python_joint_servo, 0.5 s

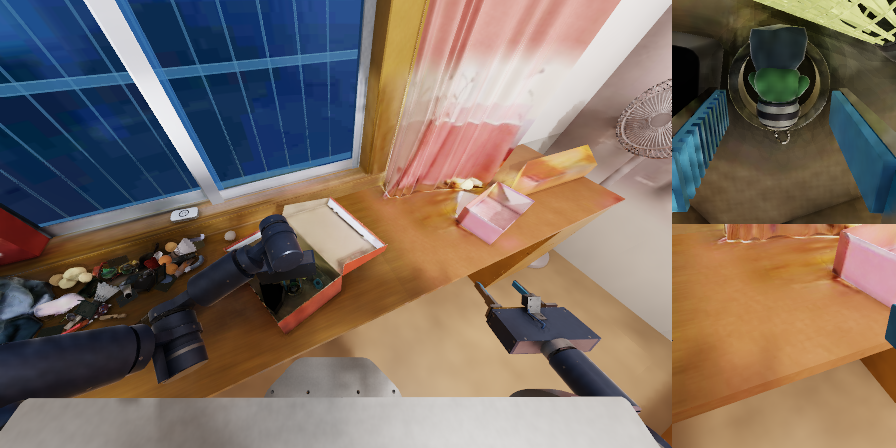R joints 46 -91 73 133 -36 -25 -156, 379 -427 192, 93 1 -38, 2 -100 3, 91. L joints -115 -107 148 -84 -13 111 -75, 448 134 44, 0 1 -100, 21 -98 -1, 45. Torso joints 567. Base. Camera 152 -3 716, 64 -1 -77, 0 -100 1
right.servo_j([0.811, -1.590, 1.279, 2.322, -0.631, -0.441, -2.715])
right.gripper.move(0.091)
left.servo_j([-2.005, -1.862, 2.577, -1.470, -0.229, 1.944, -1.315])
left.gripper.move(0.045)
torso.move(0.567)
base.move(0.000, 0.000, 0.000)

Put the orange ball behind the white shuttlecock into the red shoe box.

left.servo_j([-2.039, -1.883, 2.561, -1.517, -0.250, 2.027, -1.328])
left.gripper.move(0.048)
